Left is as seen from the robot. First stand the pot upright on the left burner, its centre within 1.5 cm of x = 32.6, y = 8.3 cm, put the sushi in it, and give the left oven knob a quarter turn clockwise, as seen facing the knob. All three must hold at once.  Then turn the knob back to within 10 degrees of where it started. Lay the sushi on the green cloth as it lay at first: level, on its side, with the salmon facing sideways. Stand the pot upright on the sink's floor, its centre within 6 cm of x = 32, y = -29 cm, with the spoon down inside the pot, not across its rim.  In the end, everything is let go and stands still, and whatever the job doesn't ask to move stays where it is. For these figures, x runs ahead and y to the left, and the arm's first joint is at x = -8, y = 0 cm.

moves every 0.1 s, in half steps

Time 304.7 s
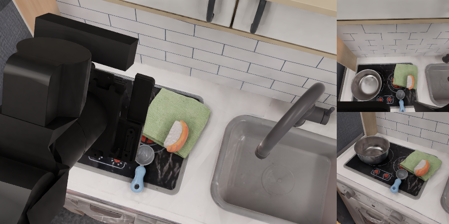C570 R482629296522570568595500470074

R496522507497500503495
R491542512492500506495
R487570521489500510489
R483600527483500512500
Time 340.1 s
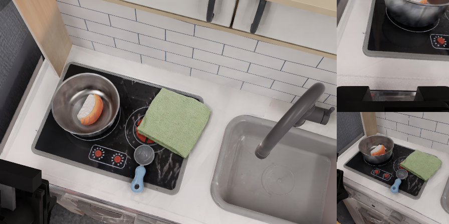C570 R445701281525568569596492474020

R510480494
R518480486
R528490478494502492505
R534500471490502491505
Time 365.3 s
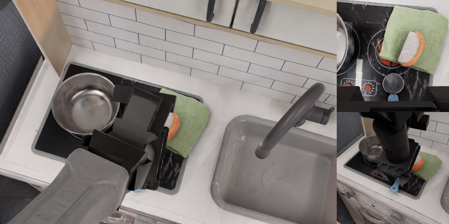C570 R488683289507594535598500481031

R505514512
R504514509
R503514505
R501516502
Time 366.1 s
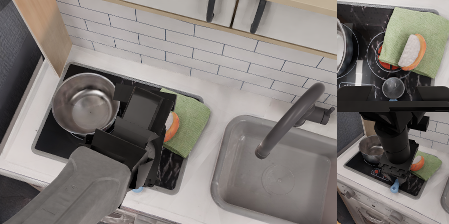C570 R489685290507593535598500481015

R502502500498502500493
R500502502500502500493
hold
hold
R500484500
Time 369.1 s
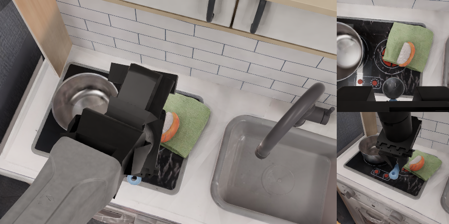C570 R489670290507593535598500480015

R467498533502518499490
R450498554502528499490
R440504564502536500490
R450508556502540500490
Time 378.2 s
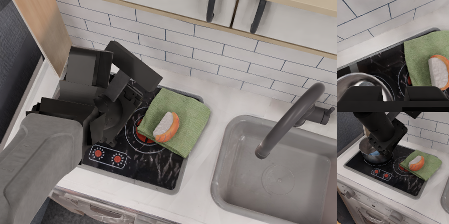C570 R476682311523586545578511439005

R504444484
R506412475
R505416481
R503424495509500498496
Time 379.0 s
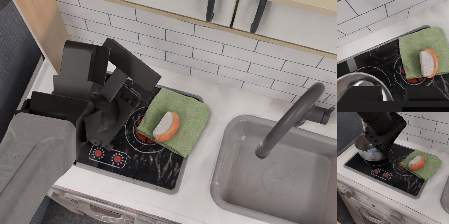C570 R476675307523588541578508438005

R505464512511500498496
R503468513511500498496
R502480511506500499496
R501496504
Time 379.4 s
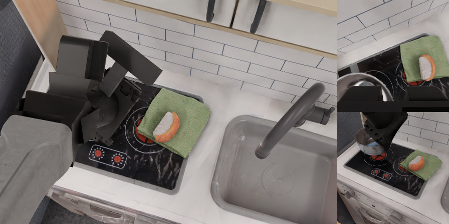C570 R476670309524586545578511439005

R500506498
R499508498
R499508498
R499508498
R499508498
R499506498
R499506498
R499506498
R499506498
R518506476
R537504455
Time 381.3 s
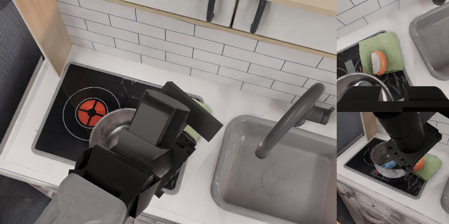C570 R497670288524587542575511435005

R546492464504490499496
R548496464502490499496
R557496460502490500496
R549498466502492499496
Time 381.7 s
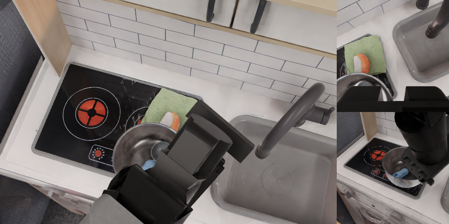C570 R507670282525587543575511435005

R552498473502490499496
R558500481502490500496
R572500482502490500496
R561500486502492499496
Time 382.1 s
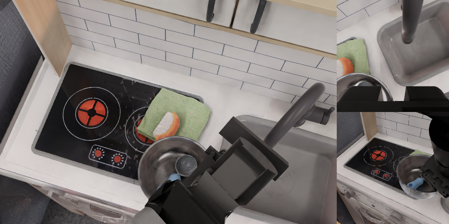C570 R517670277524587543575511435005

R559498485502492499496
R559500485502490500496
R574500483504490501496
R561500484502494500496
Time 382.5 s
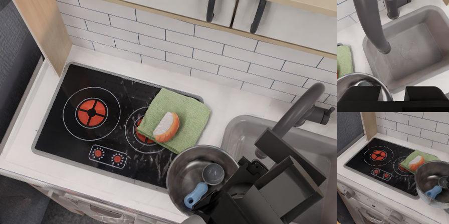C570 R528671273524587544576512436005

R560500481502494500496
R558502483502492500496
R570504482502492500496
R556504482502494500496
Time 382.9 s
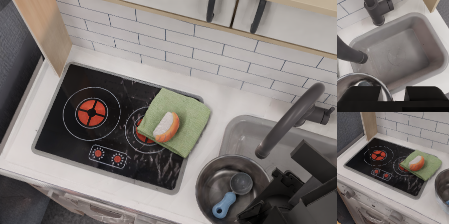C570 R540671270524586544576512436005

R558502479502494500496
R558502481501492502496
R573504480501492502496
R556504482501494502496
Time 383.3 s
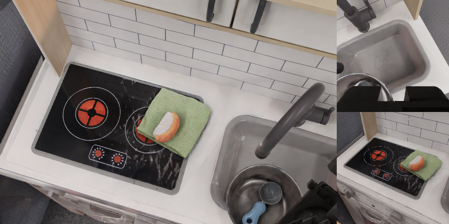C570 R551672266524586545577511437005

R554510496
R554512513501494504496
R565516522501494504496
R558518543
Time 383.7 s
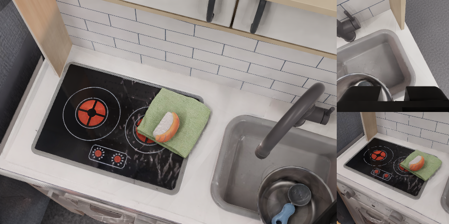C570 R563673267524586545577511437005

R541520559
R530520563
R516532572
R505546573
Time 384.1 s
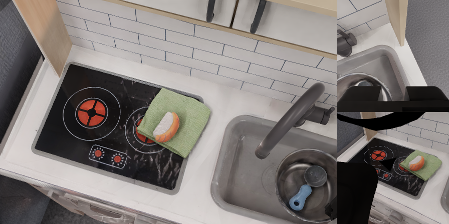C570 R570677277523585547579512440005

R502544554499504506496
R493560537497506503496
R491562522498506500496
R494558517500506498496
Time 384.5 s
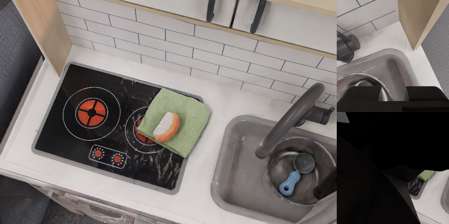C570 R568684283520586546579513440005

R493562511
R497556514
R499552514
R497546514
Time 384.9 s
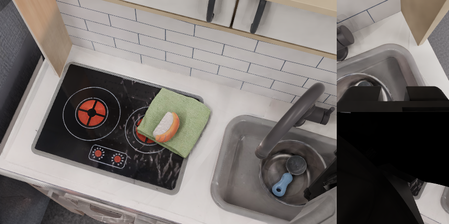C570 R567691284521586546578514439005

R497538512
R498534508
R499534506
R497536503
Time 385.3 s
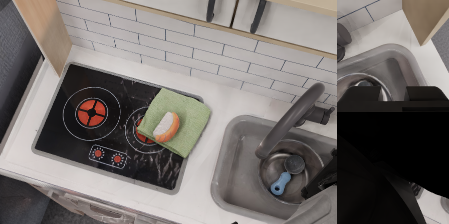C570 R567693285522586547579513439005

R495540503
R495540503
R495534503
R495526503
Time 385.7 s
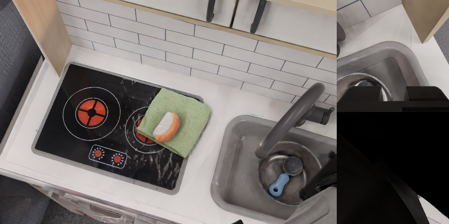C570 R567696285522586547578513439005

R495520503
R495518503
R493520503
R493518503
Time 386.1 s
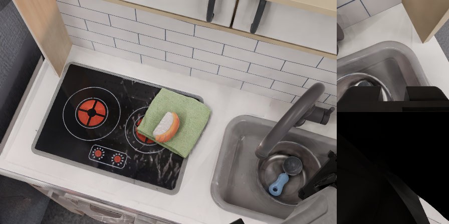C570 R567697285522586546578513439005

R494514501
R498506500
hold
hold
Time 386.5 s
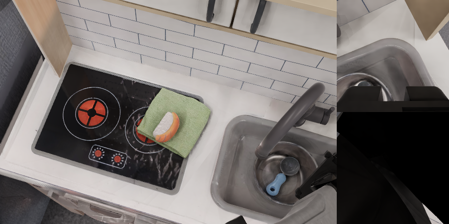C570 R566699285522586546578513438005

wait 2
R500498498500500500522
R500498498500500500522
R500500498500500500520
hold
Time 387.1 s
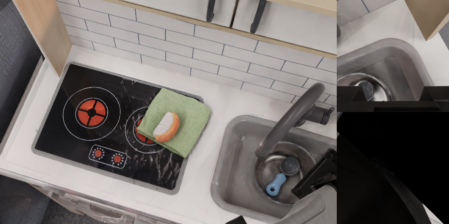C570 R566699285522586546578513438027

hold
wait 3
R502482499
R502464499
R505436495
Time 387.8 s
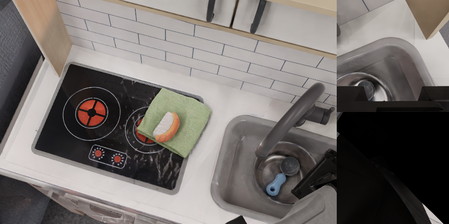C570 R565699285521587545577513438026

R508406494
R497374477498498491500
R485352457496498483500
R465346432491498477500
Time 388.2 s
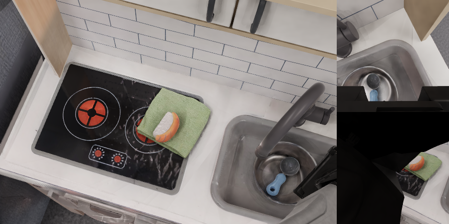C570 R564689283521587544578513438026

R450360414485498476500
R464410434487498485500
R482454457490498491500
R497486479493498496500
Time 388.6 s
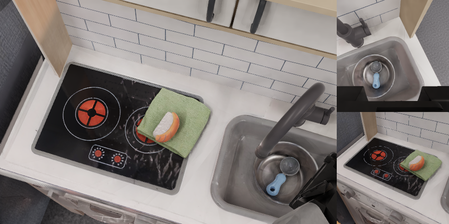C570 R559672274530586541578502438026

R494498482494498501500
R495496486
R496494489
R496492489
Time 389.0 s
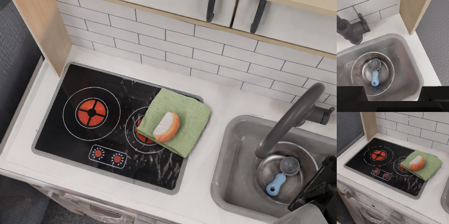C570 R558672273530587540579502438026

R497492493
R499490496
R500490500
R501490502
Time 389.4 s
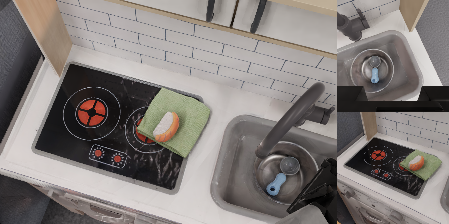C570 R558673272529588539579501439026

R503490503
R503492503
R503494503
R501496502
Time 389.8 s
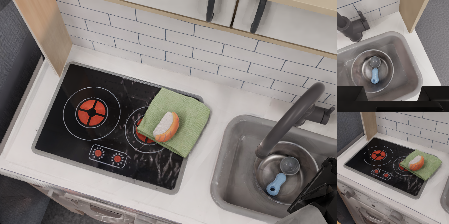C570 R558672272529587539579501439026

hold
hold
hold
hold
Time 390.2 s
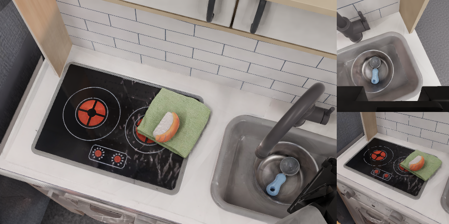C570 R558672272529587539579501439026

hold
hold
hold
hold
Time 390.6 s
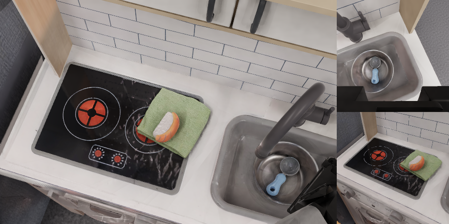C570 R558672272529587539579501439026

hold
hold
hold
hold
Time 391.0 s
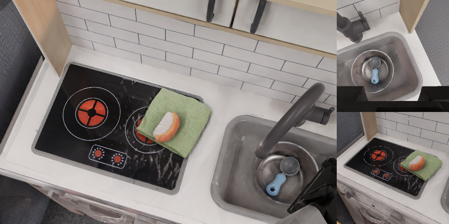C570 R558672272529587539579501439026

done
